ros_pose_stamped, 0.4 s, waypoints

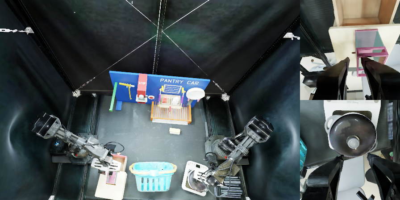R -193 -279 176, 0 -1 -100, -25 -97 1, 40. L -167 257 171, -28 4 -96, -13 -99 0, 19. Camera -231 66 1244, 45 -4 -89, 1 -100 5
right_pose: {position: {x: -0.1927, y: -0.2789, z: 0.1762}, orientation: {x: 0.992, y: -0.128, z: 0.003, w: 0.004}}
right_gripper: {position: 0.0397}
left_pose: {position: {x: -0.1672, y: 0.2574, z: 0.1708}, orientation: {x: -0.987, y: 0.066, z: 0.143, w: 0.012}}
left_gripper: {position: 0.0191}

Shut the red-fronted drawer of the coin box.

right_gripper: {position: 0.0402}
left_pose: {position: {x: -0.1470, y: 0.2544, z: 0.2075}, orientation: {x: -0.986, y: 0.067, z: 0.152, w: 0.014}}
left_gripper: {position: 0.0202}
